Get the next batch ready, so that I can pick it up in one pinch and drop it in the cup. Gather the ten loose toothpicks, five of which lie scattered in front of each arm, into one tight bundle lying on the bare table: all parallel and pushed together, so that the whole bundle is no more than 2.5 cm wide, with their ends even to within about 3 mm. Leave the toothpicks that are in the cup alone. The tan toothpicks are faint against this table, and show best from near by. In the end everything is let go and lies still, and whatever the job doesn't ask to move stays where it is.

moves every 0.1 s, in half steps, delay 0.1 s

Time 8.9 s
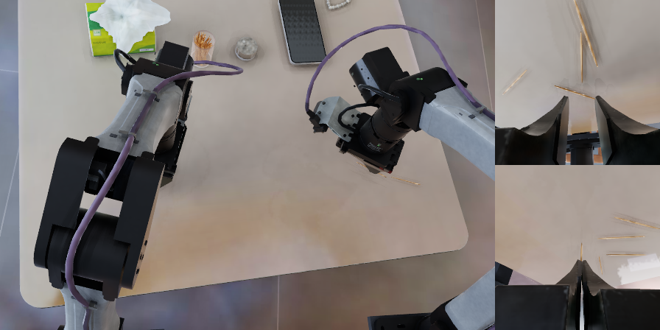C567 R591706329502600501547498588000 L496712317497600493598501480029

R409480511500564502500 L505478520510500497500
R409480511500564504500 L505478520510500497500
R409482511500562502500 L505478522510500497500
R411484509498562502500 L505480522508500496500
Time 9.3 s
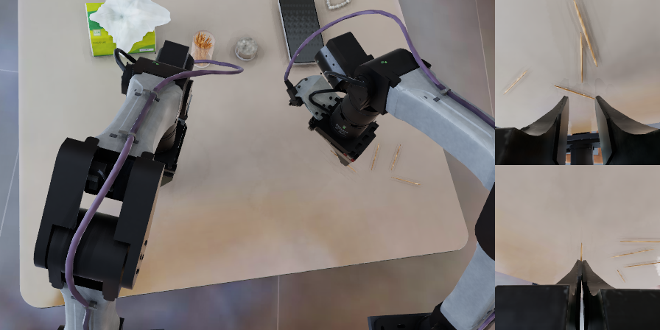C567 R578706333501600502569498572000 L496712317497600493598501480029

R409484507498562502500 L505480522508500496500
R410484505498562502500 L505482520508500496500
R410482505498562502500 L503484518508500496500
R416488503498558502500 L503486518506502496500
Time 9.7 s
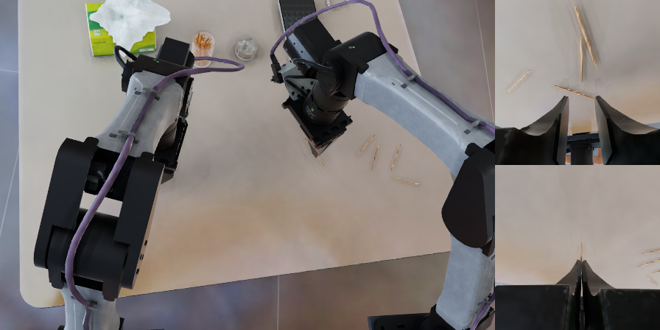C567 R565706337501600502586498551001 L496711318498600494598501480029

R426494502496552502500 L503486518506502498500
R438498496496546500500 L503488516506500498500
R458494494496532500500 L501492510
R464496492496530502500 L500496504
